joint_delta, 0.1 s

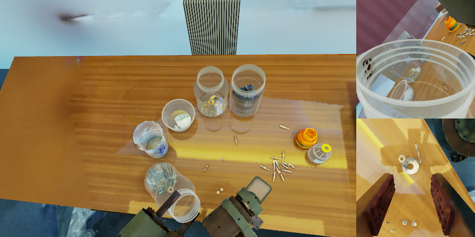R joints 129 -126 58 59 -3 -110 -10, 371 -72 36, 0 -1 -100, -83 56 0, 30. L joints -49 -101 142 -117 69 9 17, 354 64 167, 84 -53 -6, -39 -54 -74, 71. Camera 325 -27 800, 36 21 -91, 16 -97 -16

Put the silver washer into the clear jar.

R496501497497497505501501 L500500500500500500500487
